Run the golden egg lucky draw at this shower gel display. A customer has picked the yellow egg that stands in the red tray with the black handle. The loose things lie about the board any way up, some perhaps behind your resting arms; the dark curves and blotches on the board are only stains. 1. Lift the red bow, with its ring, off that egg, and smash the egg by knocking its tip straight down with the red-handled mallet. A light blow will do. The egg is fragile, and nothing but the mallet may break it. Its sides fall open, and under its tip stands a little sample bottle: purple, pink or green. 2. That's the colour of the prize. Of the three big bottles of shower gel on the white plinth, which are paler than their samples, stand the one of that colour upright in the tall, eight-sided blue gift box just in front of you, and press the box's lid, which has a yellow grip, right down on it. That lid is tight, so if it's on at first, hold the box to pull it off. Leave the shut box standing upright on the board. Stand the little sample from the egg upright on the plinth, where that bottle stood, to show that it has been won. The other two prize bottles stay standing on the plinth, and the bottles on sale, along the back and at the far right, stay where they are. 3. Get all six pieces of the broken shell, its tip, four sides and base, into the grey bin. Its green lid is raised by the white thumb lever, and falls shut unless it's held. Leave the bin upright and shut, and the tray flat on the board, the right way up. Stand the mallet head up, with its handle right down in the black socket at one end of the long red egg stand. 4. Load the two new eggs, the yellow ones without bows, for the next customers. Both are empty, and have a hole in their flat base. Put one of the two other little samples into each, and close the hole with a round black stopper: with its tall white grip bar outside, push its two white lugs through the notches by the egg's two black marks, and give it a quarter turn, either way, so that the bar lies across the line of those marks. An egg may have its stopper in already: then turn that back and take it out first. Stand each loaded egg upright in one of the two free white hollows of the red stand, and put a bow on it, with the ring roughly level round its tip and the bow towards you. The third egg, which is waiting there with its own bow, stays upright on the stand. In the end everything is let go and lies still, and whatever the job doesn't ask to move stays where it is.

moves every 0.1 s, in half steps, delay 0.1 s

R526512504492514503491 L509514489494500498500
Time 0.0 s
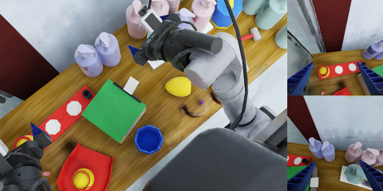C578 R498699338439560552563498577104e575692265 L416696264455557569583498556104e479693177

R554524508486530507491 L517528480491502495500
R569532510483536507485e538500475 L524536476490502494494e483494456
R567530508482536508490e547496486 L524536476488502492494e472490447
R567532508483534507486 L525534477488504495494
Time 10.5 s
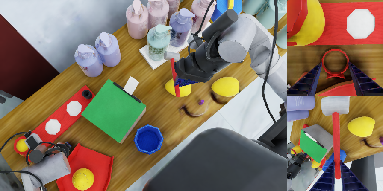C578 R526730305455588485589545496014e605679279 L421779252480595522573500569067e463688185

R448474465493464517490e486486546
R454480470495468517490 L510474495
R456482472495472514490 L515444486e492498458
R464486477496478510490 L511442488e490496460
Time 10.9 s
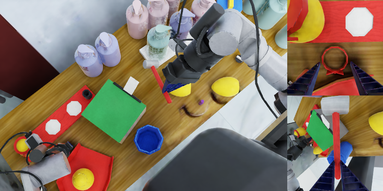C578 R517725298450581470582556515014e601678286 L422776251481596521572499569071e463688183

R460486470497474513490e476494530 L527452502505498488493
R452486463494468516490e468494533 L546454514509492471493
R449492464495466517490 L542448516513488467489
R451496462495466517490 L539446516513488467492
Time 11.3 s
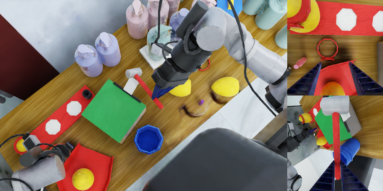C578 R508722292449575458571564529014e595677292 L430765252493596525569486571064e461687179

R453502456494464516490 L541448514511488467489
R452506458497464516490 L541448514511488467493
R453512456497464516490e443496522 L542448519513488467491
R455516455497464516490e441494522 L544448520512486465494
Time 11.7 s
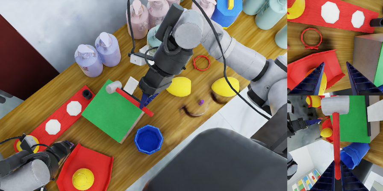C578 R498723284453568444552573544014e583679295 L439755255514593534556464575052e460687178

R458524457498464514490 L545450515512486465491
R455526455497464516490 L545448518512488465494
R457528455495464514490 L545450515512488465493
R457528455497466513490 L544450517512488465500e498498490
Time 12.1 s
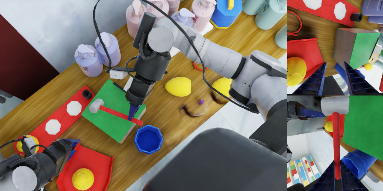C578 R490727276462562432530578555014e570678297 L448744259533584544538446575042e461687178

R462526459497468513490 L541454514509488468500e495498485
R469522465498472511490 L532464509508492475500
R476518473499478507490e444480504 L529470509507494480500
R486510482500488503490e468484506 L516484503503496487500
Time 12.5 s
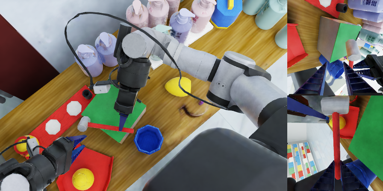C578 R482732269472558424510581558014e555676297 L456734262546572552520434573039e461687177

R495506493 L514486505504496490500e493496486
L516486503504496490500e492496482
L516490500502496491500
R497498497 L513490503502496491500
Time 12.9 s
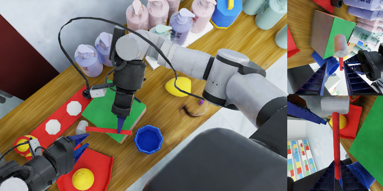C578 R482733268474558423508581558014e552675297 L459731263550566556512431571039e461687175

R497498497 L510490504502498491500
L507490504501498493500
Re502494510 L509492502501498493500
Re502492510 L510490504502498494500e495496490
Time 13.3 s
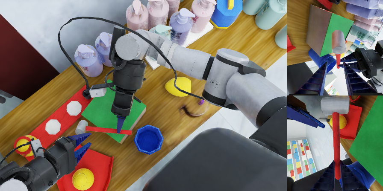C578 R481733267474558423507581558014e552674298 L461729264553563557507430571039e461687174

R505504504 L510492504502498494500e495496488
L506500500
hold
hold
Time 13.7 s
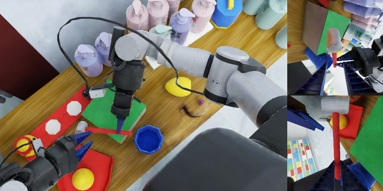C578 R481733267474558423507581558014e552674299 L462727264554560559505428570039e461687174

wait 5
L514514515493500499500
L526530528487500499500
L532532536493502499500
L530530532
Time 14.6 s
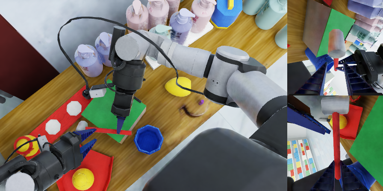C578 R481733267474558423507581558014e552674299 L465732267554563555504432573039e461687176

L518518519500500500461
L508504507500500500461
L499500502500500503475
L499500502499500502487
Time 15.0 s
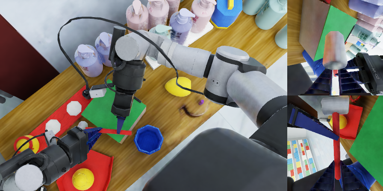C578 R481733267474558423507581558015e552674299 L468735270554563555504433574014e463688179

L500500500500500500487
L500500500500500500487
R498498499500500500514
R498498499500500500513
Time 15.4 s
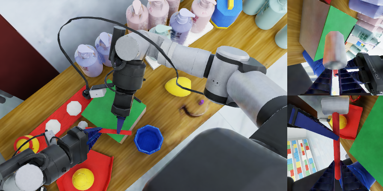C578 R481733267474558423507581558015e552674299 L468735270554564555504433574014e463688179

R500500500500500500510
hold
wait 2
R507482522
R516466546
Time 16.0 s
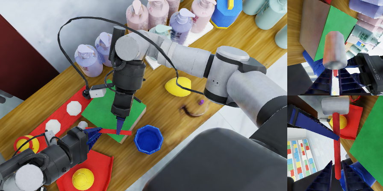C578 R482733268474558423507581558026e553673299 L468735270554564555504433574014e463688179

R519466557510506504500 L496502486490490496490
R523472552516512506500 L491506471480478496490
R529482549523516510509 L489510461476474495490e504500459
R529486546529520509509 L490508460477476493490e502498462
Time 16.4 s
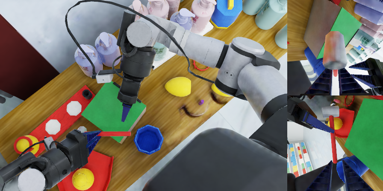C578 R486727279468563429510577564027e563671304 L467736267550568554494440580014e464689176

R531486543530520511510e603490510 L492508461477476493490
R531484543530520511506e597484505 L492508461476476495490
R533486545530520508508 L489508461476474495490
R530486542530520511506 L490508462476474495490
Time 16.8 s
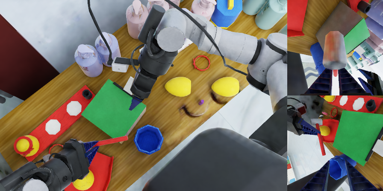C578 R492724289454574450517562576039e582669305 L465738259544575550476456587014e465688169

R531486543530522511507 L490508462476476495490
R532484542529522509505 L490508462477476493490
R531482543529520509507 L489508461475474492490
R531484543529520509505 L487510460474474493490
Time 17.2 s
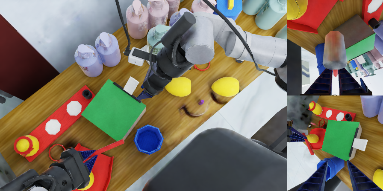C578 R499722298443578475527546585048e599666302 L463740251540581543458474587014e467688165

R531484543529520509506 L488508463476476495490e489490477
R532484542529520509500 L490508462476474495490e484486476
R531484543529522509505e553502448 L493508462476476495490
R532484542529522509500e547510440 L495510461477476493490
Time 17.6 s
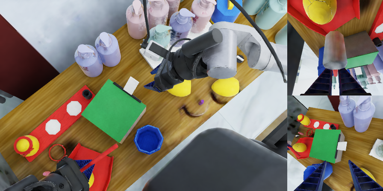C578 R505719309436577502538529588054e611663295 L461741243536586535441492580014e466687162

R531482540529522509500 L494506476486486495490
R531484540529522509500 L497502492496496499490e478486486
R526484537526520510500 Le473484485
R523488531520516507500
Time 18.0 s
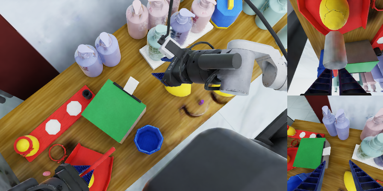C578 R512716318434570528550513585056e619666283 L460742239536588531434500575014e464685159

R519490524516514506500
R509494514510508504500
R506494511507506504500
R508492515510506504500 Le484490491
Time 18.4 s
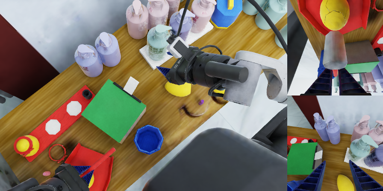C578 R515715323435564540557506582056e621668274 L460743239536588531434500575014e463684158

R509492514510506504500 Le481488491
R506494511507506504500
R505494510506506502500
R505494510506506502500
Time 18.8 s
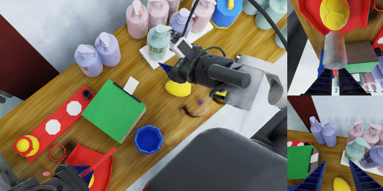C578 R517714325436561547560502580056e622669270 L460743239536588531434500575014e461683157

R506494508506504502500
R506496508506504502500
R502496507
Le490494496
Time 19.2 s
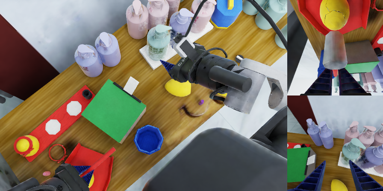C578 R518713327436558551563500578056e622670266 L460743239536588531434500575014e460683157

Le490494496
hold
hold
hold
